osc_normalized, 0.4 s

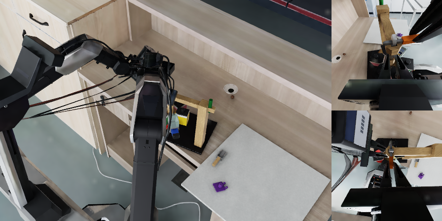R 445 -40 242, 56 12 -82, 27 -96 4, 9. L 480 -25 188, 6 -92 -38, -100 -7 1, 12. Camera -151 -547 1073, 50 43 -75, 65 -76 0

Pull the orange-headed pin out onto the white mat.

[-0.047, 0.000, 0.013, 0.001, -0.004, 0.000, 1.00, -0.006, -0.003, -0.004, 0.000, 0.015, 0.002, 1.00]
